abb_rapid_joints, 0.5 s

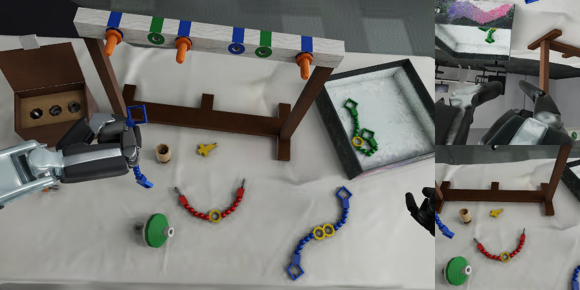R joints -33 -113 56 -98 84 12 -48, 316 -400 196, 81 18 -56, -27 96 -8, 21, tips 9 19 126, 9 72 143, -2 35 87, -18 32 83, -36 29 82. L joints -90 73 -72 -108 -102 -15 11, 403 105 269, 83 -41 -38, -53 -80 -29, 12, tips -8 15 126, -4 60 142, 4 34 85, 21 31 80, 37 31 78. Camera 154 1 757, 40 -7 -91, -1 -100 7
T_ROB_R: MoveAbsJ [-33.3,-113.4,55.6,-98.2,84.0,12.5,-48.4], vmax, fine, tool0;
T_ROB_R: g_MoveTo 21.0;
T_ROB_R: Set_thumb [9.0,19.2,126.4];
T_ROB_R: Set_index [8.7,71.7,143.2];
T_ROB_R: Set_middle [-1.9,35.5,86.5];
T_ROB_R: Set_ring [-18.4,31.8,83.3];
T_ROB_R: Set_little [-35.8,29.4,82.0];
T_ROB_L: MoveAbsJ [-90.0,72.6,-72.5,-108.3,-102.0,-14.7,11.0], vmax, fine, tool0;
T_ROB_L: g_MoveTo 12.0;
T_ROB_L: Set_thumb [-7.7,14.6,126.2];
T_ROB_L: Set_index [-4.2,60.0,142.2];
T_ROB_L: Set_middle [4.4,33.5,84.7];
T_ROB_L: Set_ring [20.6,31.1,80.5];
T_ROB_L: Set_little [37.1,31.1,77.7];

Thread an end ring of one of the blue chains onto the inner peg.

T_ROB_R: g_MoveTo 27.8;
T_ROB_R: Set_thumb [9.0,19.8,126.3];
T_ROB_R: Set_index [8.7,71.1,143.1];
T_ROB_R: Set_little [-35.8,29.5,81.9];
T_ROB_L: MoveAbsJ [-90.1,57.9,-74.2,-106.6,-126.7,-3.2,-20.9], vmax, fine, tool0;
T_ROB_L: g_MoveTo 0.0;
T_ROB_L: Set_thumb [-7.7,14.5,126.2];
T_ROB_L: Set_middle [4.4,33.5,84.6];
T_ROB_L: Set_little [37.1,31.2,77.7];
